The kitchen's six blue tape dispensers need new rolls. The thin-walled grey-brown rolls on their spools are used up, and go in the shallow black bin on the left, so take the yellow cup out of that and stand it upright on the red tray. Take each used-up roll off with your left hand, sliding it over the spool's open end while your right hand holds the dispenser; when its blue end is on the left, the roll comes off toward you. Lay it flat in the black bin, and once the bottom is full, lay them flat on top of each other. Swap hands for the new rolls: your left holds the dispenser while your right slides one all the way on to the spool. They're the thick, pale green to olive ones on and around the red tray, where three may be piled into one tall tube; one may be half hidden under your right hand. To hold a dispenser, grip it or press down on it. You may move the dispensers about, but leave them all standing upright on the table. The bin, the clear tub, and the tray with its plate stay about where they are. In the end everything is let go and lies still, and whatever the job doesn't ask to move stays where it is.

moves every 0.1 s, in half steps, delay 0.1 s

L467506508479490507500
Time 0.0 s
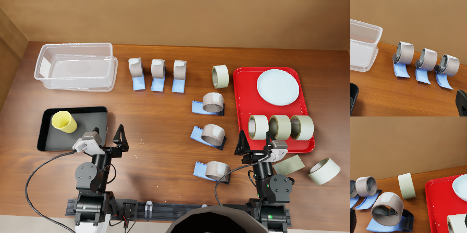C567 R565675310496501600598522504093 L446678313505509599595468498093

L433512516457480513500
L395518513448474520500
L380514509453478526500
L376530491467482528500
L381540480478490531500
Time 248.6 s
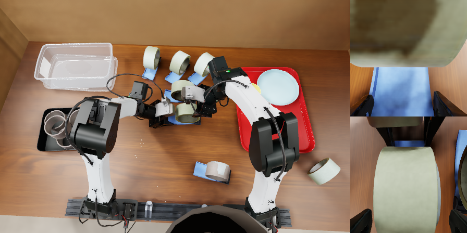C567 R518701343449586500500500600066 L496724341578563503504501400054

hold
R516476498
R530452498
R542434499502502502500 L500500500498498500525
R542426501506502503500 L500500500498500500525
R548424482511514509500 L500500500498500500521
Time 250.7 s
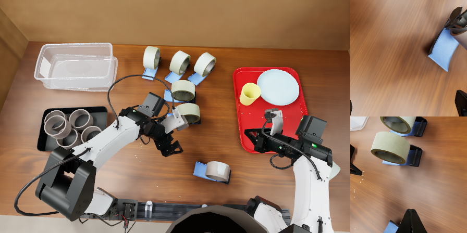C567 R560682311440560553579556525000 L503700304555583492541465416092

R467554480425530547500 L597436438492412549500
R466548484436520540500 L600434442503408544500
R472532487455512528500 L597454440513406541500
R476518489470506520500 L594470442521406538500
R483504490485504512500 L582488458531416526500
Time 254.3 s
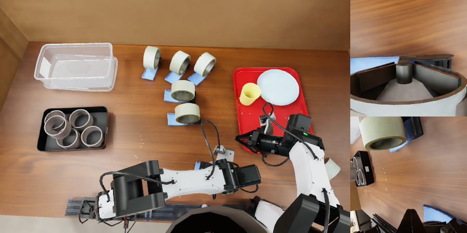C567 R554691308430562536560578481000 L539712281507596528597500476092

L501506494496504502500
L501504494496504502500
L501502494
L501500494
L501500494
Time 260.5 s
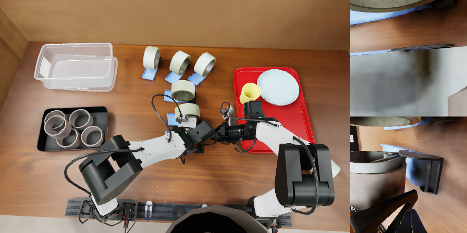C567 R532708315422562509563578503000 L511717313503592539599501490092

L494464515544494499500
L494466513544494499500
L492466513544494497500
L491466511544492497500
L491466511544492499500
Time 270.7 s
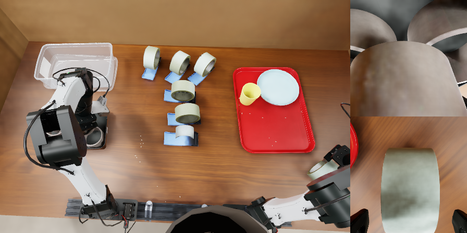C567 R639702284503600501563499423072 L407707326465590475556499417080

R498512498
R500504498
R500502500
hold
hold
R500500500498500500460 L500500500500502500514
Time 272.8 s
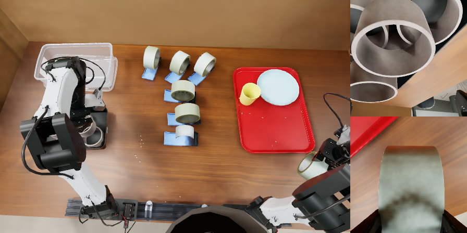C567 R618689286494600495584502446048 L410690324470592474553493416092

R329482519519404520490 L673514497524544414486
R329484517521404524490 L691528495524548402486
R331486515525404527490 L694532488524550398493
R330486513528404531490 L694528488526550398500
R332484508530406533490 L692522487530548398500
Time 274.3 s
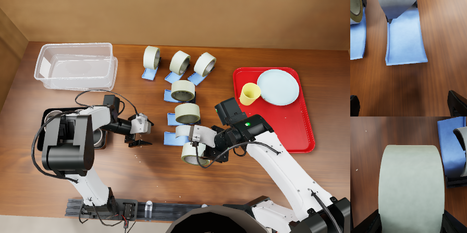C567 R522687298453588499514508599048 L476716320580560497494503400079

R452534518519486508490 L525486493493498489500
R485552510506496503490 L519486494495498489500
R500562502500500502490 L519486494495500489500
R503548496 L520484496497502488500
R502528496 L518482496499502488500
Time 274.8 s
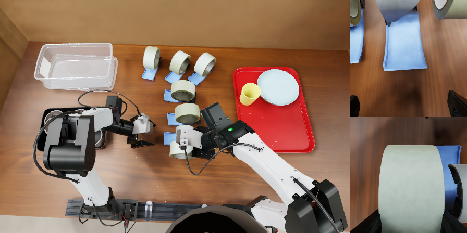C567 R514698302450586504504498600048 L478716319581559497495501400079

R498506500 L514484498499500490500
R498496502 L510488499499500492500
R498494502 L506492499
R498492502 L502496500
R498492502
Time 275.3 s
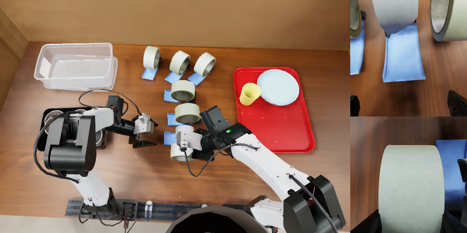C567 R514701301450587503504499600048 L480714319584555496495500400079

R498492502
R496492500
R496492498
R496492498
R496494498
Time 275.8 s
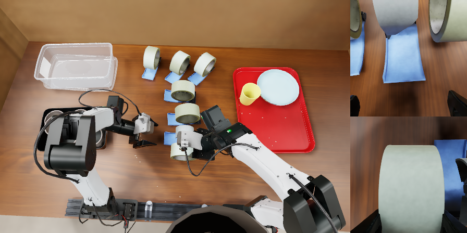C567 R514701302449586503504499600048 L480714319584554496495500400079

R498494498
R498494498
R500494500
R500496500
hold
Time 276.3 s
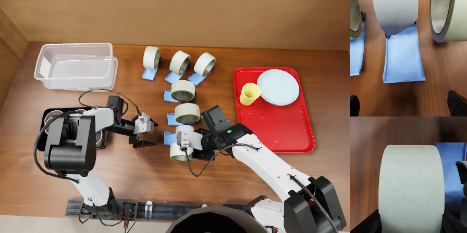C567 R514700301448585503504498600048 L480714319584554496495500400079

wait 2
L518520500500498502500
L536538500500496500500
L547548486492494501500
L545550476482492500500
L540544479478492503500
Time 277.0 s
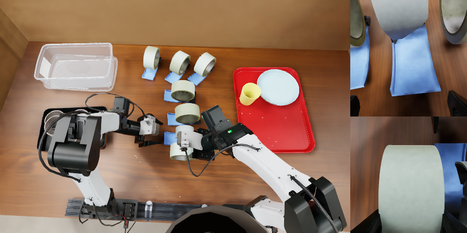C567 R514700301448585503504498600048 L486718321584554501495510401079

L536540482478492503500
L524532485482494504500
L516528486482494504500
L507520489486494504500
L503518490488496503500
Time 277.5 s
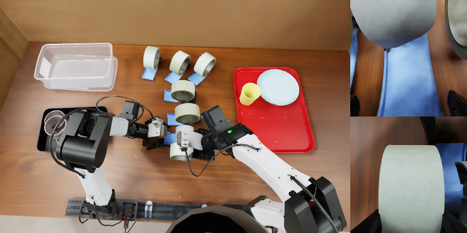C567 R514700301448585503504498600048 L492722320585553500496505400079

L499516490490496503500
L499516490492498503500
L499514490493498505500
L499514490495498505500
L501512492494498503500
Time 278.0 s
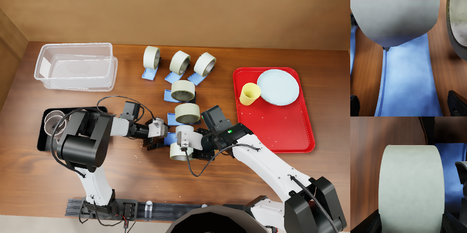C567 R514700301448585503504498600048 L492723319584554499498502400079

L500508496
L500504498498500500460
L500500500500500500460
L500500500500500500460
L500500500500500500460
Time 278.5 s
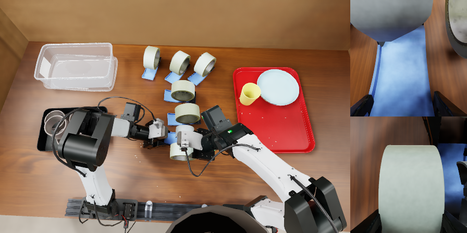C567 R514700301448585503504498600048 L492724318584555499498500400054

L500500500500500500460
L500500500500500500460
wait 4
R502498518500502498490
R506496535500502496490
R505496538
R499494538
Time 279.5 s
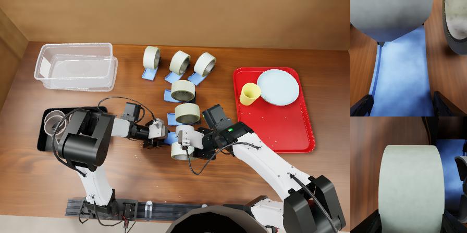C567 R515700303449586503505500600048 L492724318584555499498500400054

R495492527
R494492521
R494494517
R494494517
R496494517
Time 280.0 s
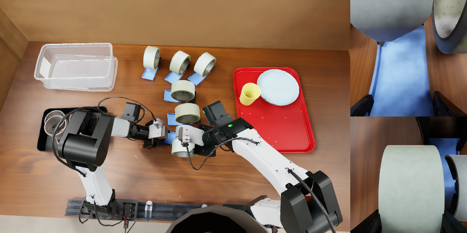C567 R516700305449586503505499600048 L492724318584555499498500400054

R496494517
R495494513
R497496506
hold
hold
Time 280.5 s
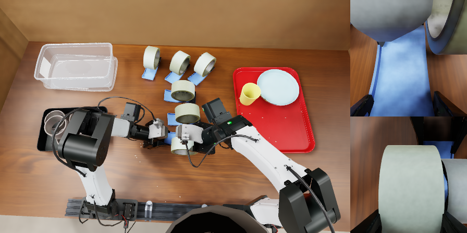C567 R515699307449586504504498600048 L492724318584555499498500400054

hold
R501500506
R501500512
R502500516
R502500516
R502500516504500500490
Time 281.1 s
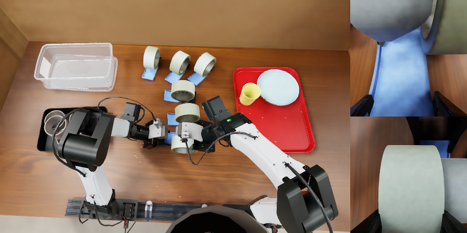C567 R515699309450586504505498600048 L492724318584555499498500400054

R502500516
R502500516
R500498520506500499490
R500498520508500501490
R501498522510500501490
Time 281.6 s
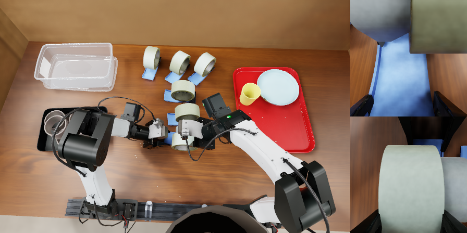C567 R515699311450587505504497600048 L492724318584555499498500400054

R501498524510500501490
R500500518508500499490
R498500520506500501490
R499498522
R499498524
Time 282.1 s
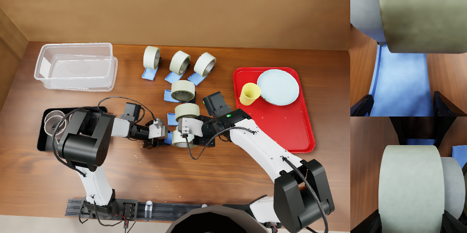C567 R516700314451587508504494600048 L492724318584555499498500400054

R499496524
R498498518
R498498516
R498498516
R499496522
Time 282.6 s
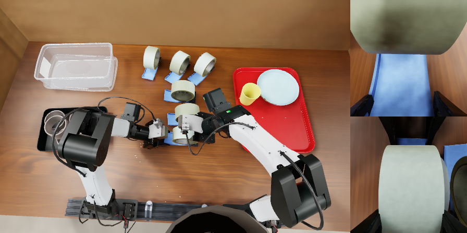C567 R516700317451587508504493600048 L492724318584555499498500400054

R501494526
R501494524506502501490
R501492528508502501490
R502492532508502501490
R503490538508502501490
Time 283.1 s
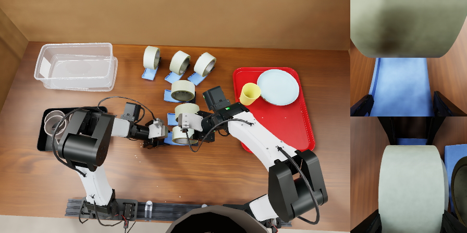C567 R515701318450587505504496600048 L492724318584555499499500400054

R503490540510502501490
R500500500500500500490
R500500500
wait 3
L500500500
R500500502500500500520
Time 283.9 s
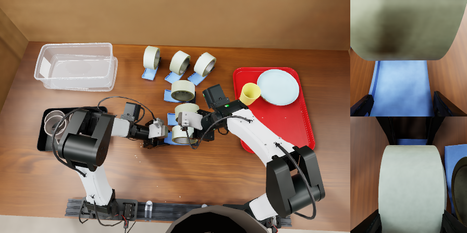C567 R515701319450586504504498600048 L492724319584555499499500400054

R500500502500500500520
R500500502500500500518
hold
hold
hold
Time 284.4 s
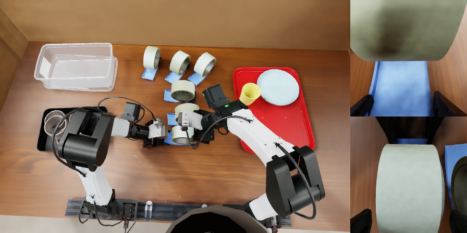C567 R515701319450586504504498600067 L492724319584555499498501400054

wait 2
R518472498
R534444496
R548420496 L498500502498498500525
R550402496509498505500 L498500502498498500525
R555404489509496505500 L500500502500498500520
R560414481507496505500 L500498504
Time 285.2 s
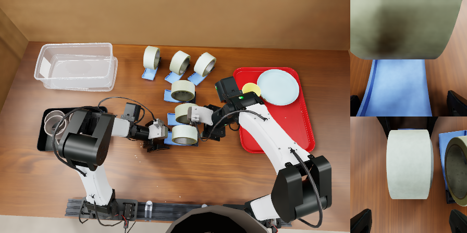C567 R525690318452588503506500600067 L492725318584555498498499400078

R540442485507494505500 L478480505
R519462490507494507500 L458462505
R501480490505494505500 L451444510506498499500
R497486488501496506500 L451432526518500498500
R497486488501498506500 L455414530524502497500
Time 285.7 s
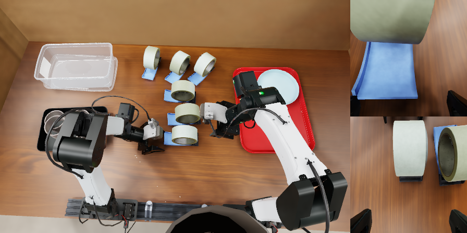C567 R532682317452587505505497600067 L486722315583556495500490401078

R497488488 L455404530526504497500
R497488490 L469398528526504497500
R497488488 L483400528528504497500
R497492490 L493426525524504497500
R497496494 L496450521520502496500
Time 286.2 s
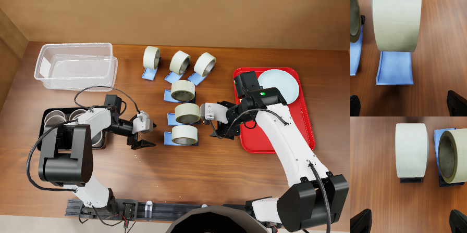C567 R532680317450587505505497600067 L479707316583556496500493400078

R498500496 L496470517514502496500
R500502496 L497474512512500497500
L498474516512500497500
L498474516512500497500
L498474516512500497500
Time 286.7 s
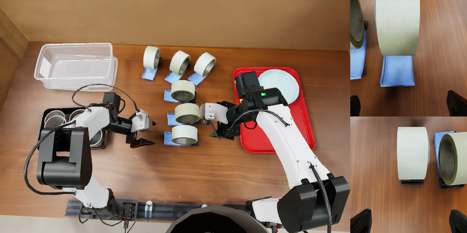C567 R531680316449586505504497600067 L479705317583556496499495400078

L498476514512500497500
L499480512510500497500
L501484506508500497500
L500492504
hold
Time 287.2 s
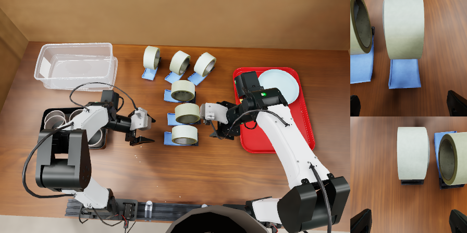C567 R531680316449586505504497600067 L479702319584555499499500400078

hold
hold
hold
hold
hold
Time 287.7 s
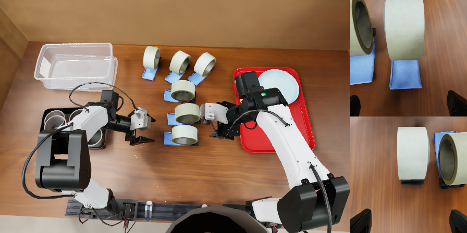C567 R531680316449586505504497600067 L479702319584555499499500400078

hold
hold
hold
hold
hold
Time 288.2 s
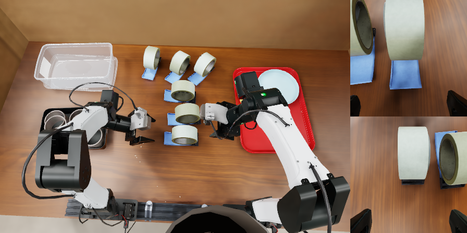C567 R531680316449586505504497600067 L479702319584555499499500400078

hold
hold
hold
hold
hold
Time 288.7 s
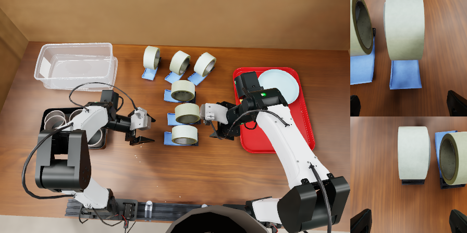C567 R531680316449586505504497600067 L479702319584555499499500400078

done
